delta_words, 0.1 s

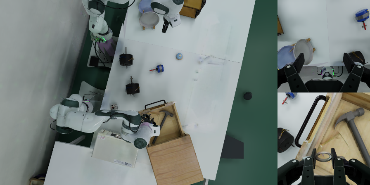R 89 1210 -120, 24 92 31, 68 7 -73, 32. L 195 1188 557, -4 100 3, -30 1 -95, 87. Camera 1554, 0 100 5, 100 0 0

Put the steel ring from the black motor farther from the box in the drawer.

R right 29 down 47 near 22 tipnear 5 ccw 6 tipright 1 close 32 L open 1
